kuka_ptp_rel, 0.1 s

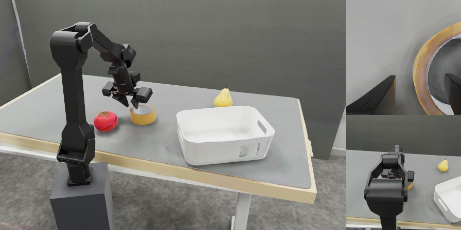R joints -23 97 63 -35 3 8, 155 338 54, 19 30 -94, 85 -53 1, 37. Camera 167 -671 545, 13 87 -47, 99 -15 0

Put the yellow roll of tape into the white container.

PTP_REL {A1 -0.03, A2 0.18, A3 -0.27, A4 0.50, A5 -0.01, A6 -0.01}
GRIP(43.9)
